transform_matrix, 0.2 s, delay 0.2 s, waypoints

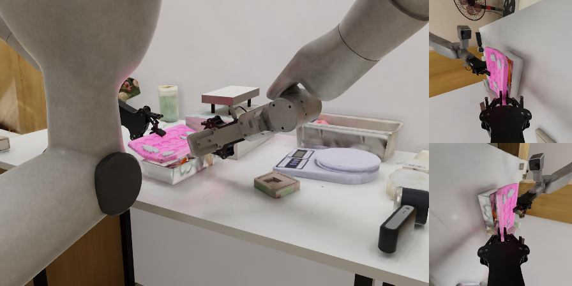R 274 -49 74, 19 89 -42, -1 43 90, 7. L 275 79 73, 21 -88 -42, 0 43 -90, 7. Camera -434 -532 325, 81 52 -28, 54 -84 0
right matrix: -0.982 -0.007 0.191 0.274 0.169 0.433 0.885 -0.049 -0.089 0.901 -0.424 0.074; gripper: 0.007
left matrix: -0.979 -0.004 0.205 0.275 -0.187 0.432 -0.882 0.079 -0.085 -0.902 -0.423 0.073; gripper: 0.007

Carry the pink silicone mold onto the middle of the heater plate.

right matrix: -0.980 -0.009 0.199 0.277 0.176 0.434 0.883 -0.050 -0.094 0.901 -0.424 0.077; gripper: 0.000
left matrix: -0.977 -0.005 0.213 0.277 -0.196 0.418 -0.887 0.080 -0.084 -0.909 -0.409 0.078; gripper: 0.000
